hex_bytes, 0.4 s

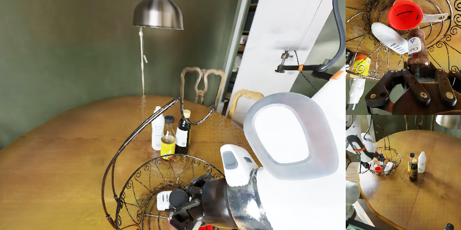R 27 350 185, -58 74 34, -50 0 -86, 47. Camera 461, 3 50 87, 100 -6 0

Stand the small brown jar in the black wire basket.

7FC8047FC800800800ED8
